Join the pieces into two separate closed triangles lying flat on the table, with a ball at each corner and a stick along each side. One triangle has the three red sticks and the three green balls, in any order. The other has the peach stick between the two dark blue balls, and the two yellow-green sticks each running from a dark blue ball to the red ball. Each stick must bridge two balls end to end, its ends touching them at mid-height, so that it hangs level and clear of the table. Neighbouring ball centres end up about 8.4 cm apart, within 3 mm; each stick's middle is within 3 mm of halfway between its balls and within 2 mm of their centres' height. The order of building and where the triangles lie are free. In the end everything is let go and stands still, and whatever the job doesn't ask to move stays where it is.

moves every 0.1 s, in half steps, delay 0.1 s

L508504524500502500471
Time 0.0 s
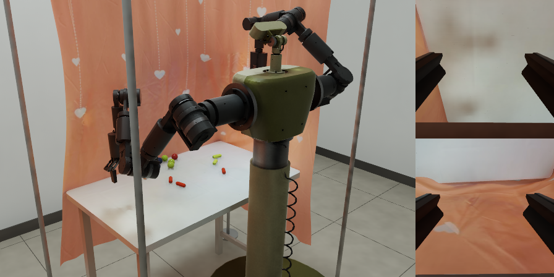C520 R563633773499600499435500576078e595533712 L416690629503600497574500567077e430654588

R503496505 L517504549502502500471
R503496505 L528508581508510499479
R501496504 L536512607514518498500e502486529
R501496504 L538514617518524499505e502486527
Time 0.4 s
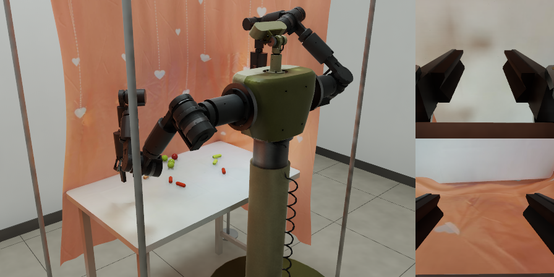C520 R563633772499600499435501576078e595533712 L420692642503600500577498563044e432653593

L538512619520528501500
L540512620524530504500
L540512620526532504500
L540514620526532504500
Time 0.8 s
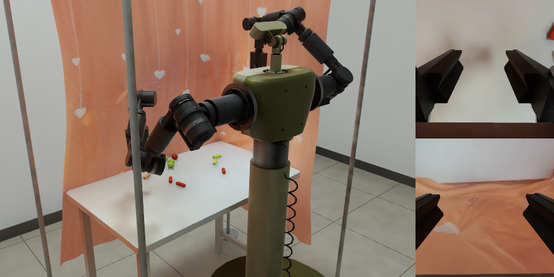C520 R563633773499600499434500576078e595533712 L429695667503599515589491544046e434652599

L540512618525532506500
L540512618525532508500
L540512620525532510500
L540512618523530510500
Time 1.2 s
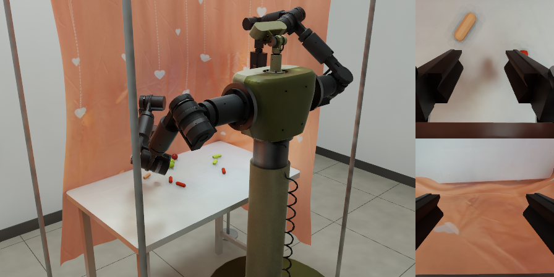C520 R563633773499600499434500576078e595533712 L437699692503594533598491518046e438652604

L540512618523526510500
L537514611519522509500
L536510607517518509500
L531504590511512506500
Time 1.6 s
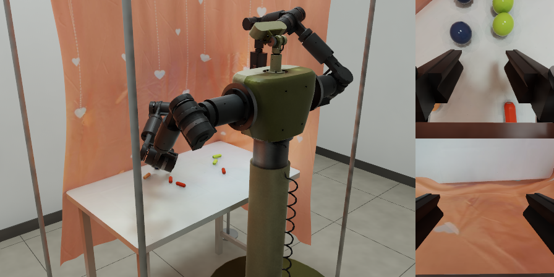C520 R563633773499600499434500576078e595533712 L446703716504589546600497498046e444650611

L527504575508508503500
L516504551
L511500534e498468524
L505496519e492476513
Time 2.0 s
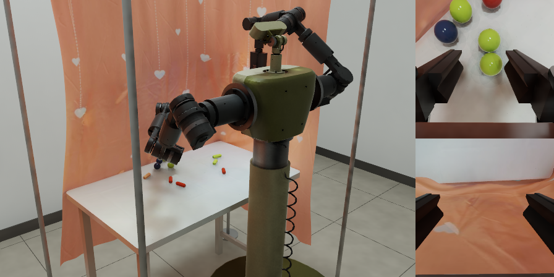C520 R563633773499600499434500576078e595533712 L451705730504587550600500492046e448646618

L499494506
L498496502
L500496502
L500496502
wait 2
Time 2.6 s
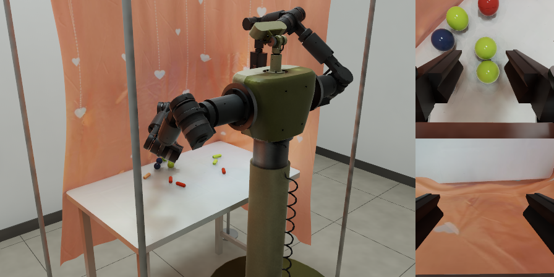C520 R563633773499600499434500576078e595533712 L452704732504586550600500491046e448644620

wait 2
L504520513
L507540523
L507542523
L505538523
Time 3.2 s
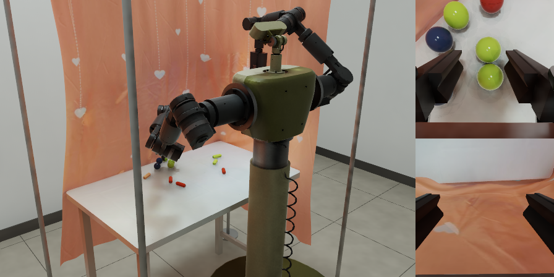C520 R563633773499600499434500576078e595533712 L452710734504587550600499493046e450643621

L505528519e501478516
L504518513e494478511
L503508505
L500502500
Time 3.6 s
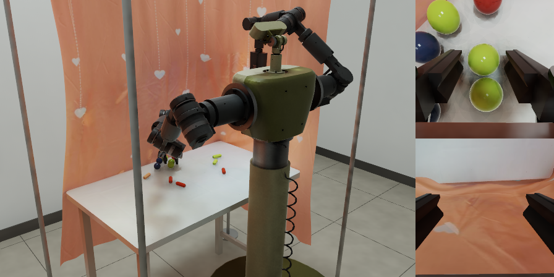C520 R563633773499600499434500576078e595533712 L453715738504586550600500492046e451640624

hold
hold
hold
L500500500500500500479
L500500500500500500479
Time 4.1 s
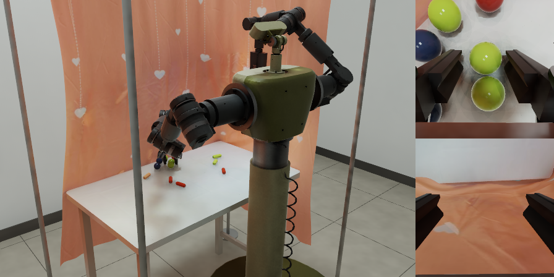C520 R563633773499600499434500576078e595533712 L453716738504587550600500492043e451640624

L500500500500500500486
L500500500500500500495
L500500500500500500495
L502500500500500500495
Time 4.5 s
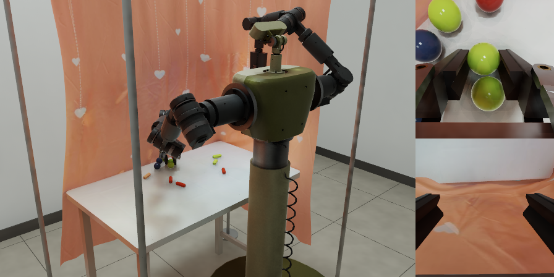C520 R563633773499600499434500576078e595533712 L453716738504587550600500492031e450640624

L500500500500500500505
hold
L500478488
L500456476
L520446448494504501500
L542440426490506500500
L566458417490508498500
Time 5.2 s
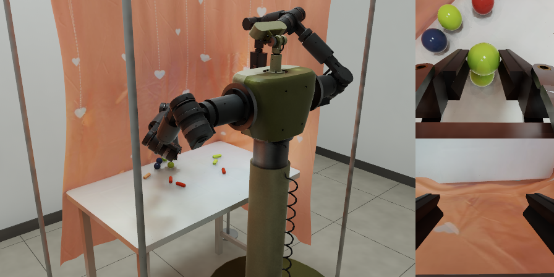C520 R563633773499600499434500576078e595533712 L456705731505588548600500490031e446642620

L584480416488508498500
L592494417486510498500
L593496419486512498500
L593502419486510498500e543536499
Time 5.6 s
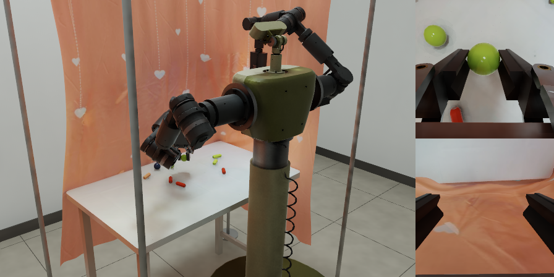C520 R563633773499600499434500576078e595533712 L473700713509591540599497484031e447647616

L593506419486510498500e553542498
L591512421486508498500
L586516428488508498500
L570528442492508497500
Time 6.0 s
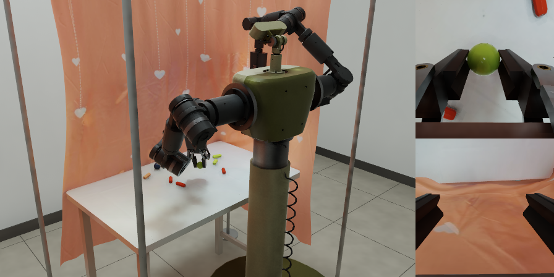C520 R563633773499600499434500576078e595533712 L493702695513595529597494478031e455654615

L556540454494506497500e544544476
L532546477e544540478
L513552492
L504540499
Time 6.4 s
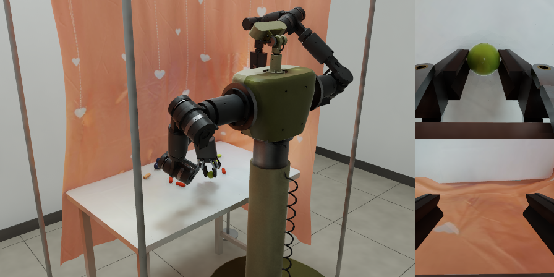C520 R563633773499600499434500576078e595533712 L504710687515596525596491475031e462662612

L502526502
L500512502e519510495
Le519508497
hold
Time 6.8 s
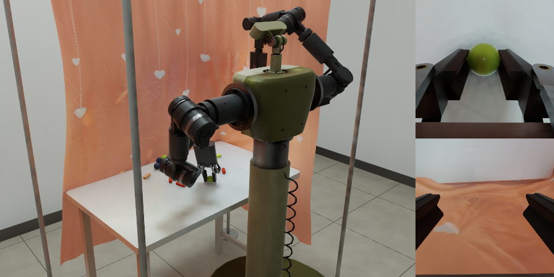C520 R563633773499600499434500576078e595533712 L503715688515596525596491475031e464664609

hold
hold
R500500500500500500465 L500500500500500500514
R500500498500500500465 L500500500500500500513
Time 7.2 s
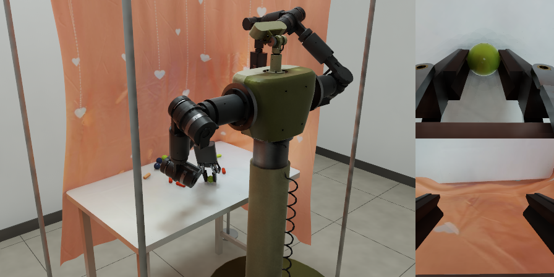C520 R563633773499600499434500576074e595533712 L503715688515596525597491475032e465664609

R500500500500500500473 L500500500500500500510
R500500500500500500493
R500500500500500500506
hold
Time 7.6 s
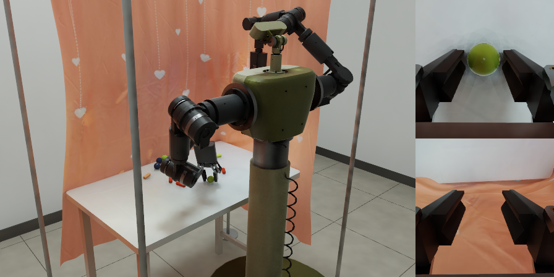C520 R563633773499600499434500576040e595533712 L503715688515596525596491475041e465664609

hold
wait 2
L497476493498494500500
L492450487496486501500
L471442479488454502500
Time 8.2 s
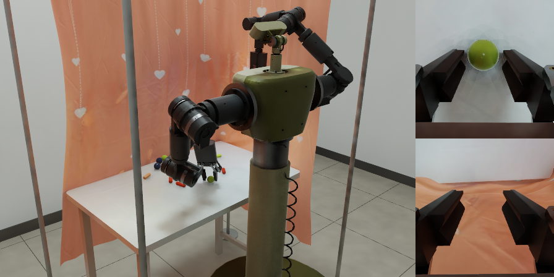C520 R563633773499600499434500576041e595532712 L503712686514596524597491479041e466664610

L451440478484422501500
Re519494511 L436462480485414504500
Re522494514 L432486483487412504500
L430498483491414507500
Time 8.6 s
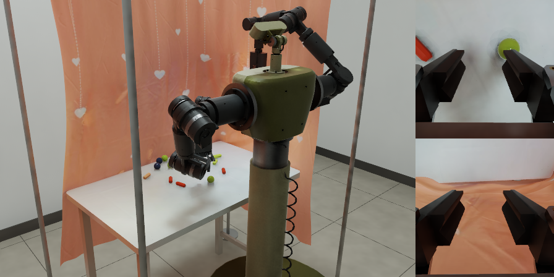C520 R563633772500600499434501575041e596532713 L492702682500598518593493536041e472661616

L426504484495418509500e491492505
L427510487499438508500e466494497
L431514485499460506500
Re522494514 L449512488499480504500
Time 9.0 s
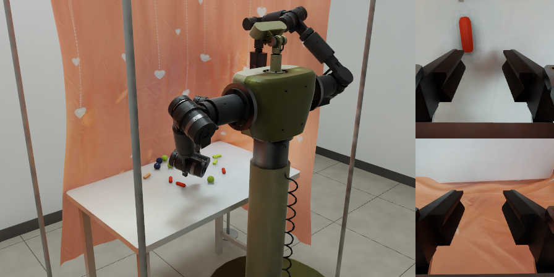C520 R563633772500600499434501575041e597532713 L477704679488599511561499579041e471660616

Re524494514 L466508495
L484504498e471496493
Le478496499
hold
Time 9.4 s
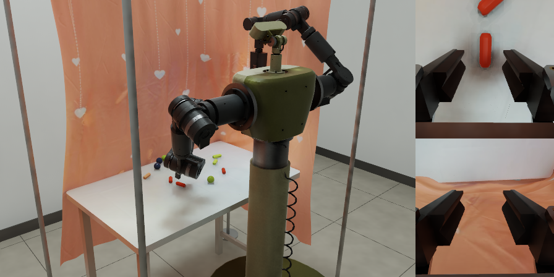C520 R563633773500600499434501575041e599531715 L470705677485598509556501583041e467660615

hold
hold
hold
R500502500e500500502
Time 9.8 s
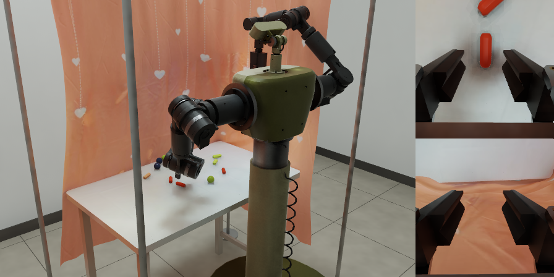C520 R563633773500600499434501575041e599531715 L470705677485598509556501583041e466660615

R498508498500492498500e498502502
R494516497501484496500e493506505
R491524495499476496500e489510506
R489532492499468494500e484512510
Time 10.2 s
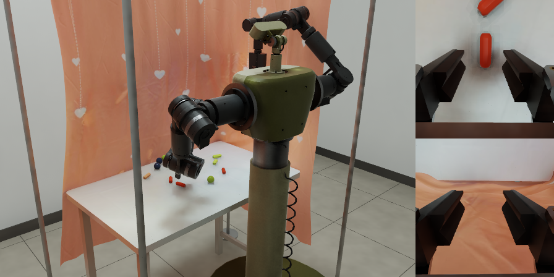C520 R562634772501600499428501570041e599532716 L470705677485598509556501583041e466660615

R487538490499464492500e482514509
R484544487499458492500e480518511
R480550487497450491500e478520513
R476554484495444493500e475524514
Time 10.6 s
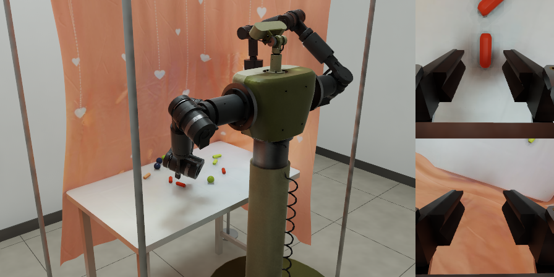C520 R559643770507600500411506545041e595535718 L470705677485598509556501583041e466660615

R475558480495440493500e474526512
R471562475495436491500e474528512
R468564471493432493500e472532514
R465566466491428495500e472534512
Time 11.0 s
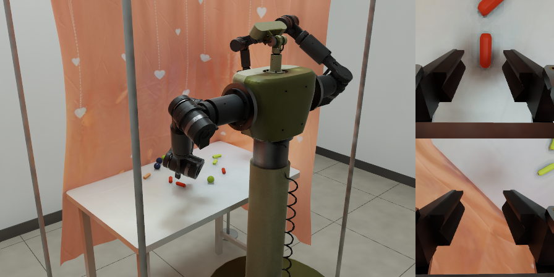C520 R553656766512599501401512497041e589541721 L470705677485598509556501583041e466660615

R459568461491426495500e470536512
R457570453490424496500e470538512
R453570448488422498500e470538510
R452570444488422498500e470542510
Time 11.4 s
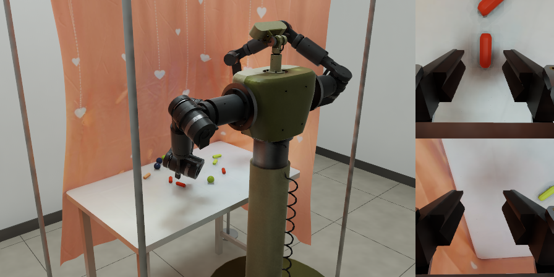C520 R545670757515599501420513442041e583549723 L470705677485598509556501583041e466660615

R450570433488422500500e470544508
R446564429488420502500e473542506
R447562425485422504500e473542504
R446558421485424506500e475542502
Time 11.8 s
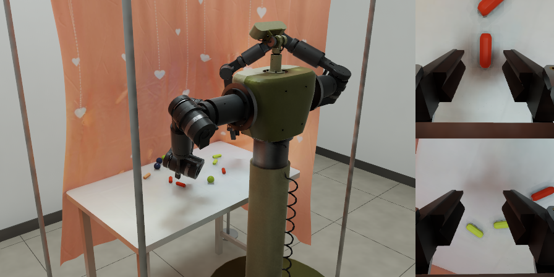C520 R534685743513599501469505405041e577558725 L470705677485598509556501583041e466660615

R446554415487426508500e477540503
R447548411486428510500e480538501
R451542411486432510500e480538499
R453536414488436512500e482536497
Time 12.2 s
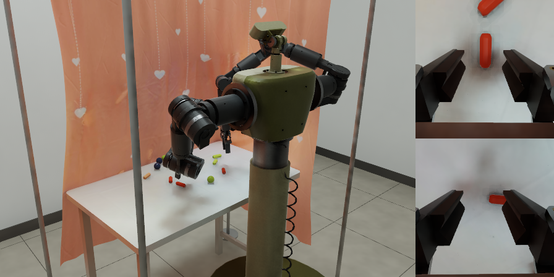C520 R522696725507600496525495403041e572567725 L470705677485598510556501583041e466660615

R455530414488440512500e484534498
R459524415490446513500e484532496
R462520421490452513500e486528496
R466516430492456513500e488526496
